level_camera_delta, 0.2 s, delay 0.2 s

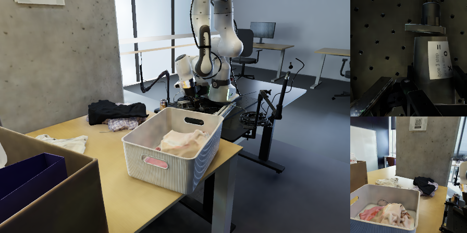R 134 542 1350, 31 95 8, 25 0 -97, 49. Camera 565, 0 40 92, 100 0 0

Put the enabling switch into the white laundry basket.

R487460464500499501460
